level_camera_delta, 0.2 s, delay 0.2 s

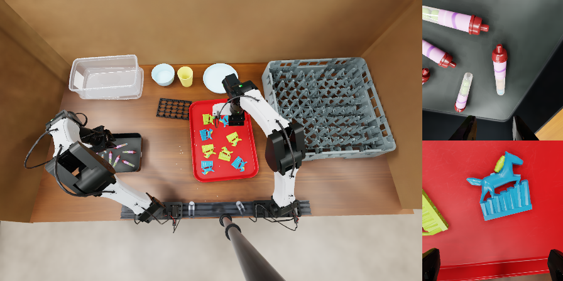R 107 810 377, 0 100 9, -4 -9 100, 78. L -433 819 251, 26 96 8, -29 0 96, 28. Camera 895, 0 95 31, 100 0 0

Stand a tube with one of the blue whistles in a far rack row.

R488503516494482484501 L496501504500495497500
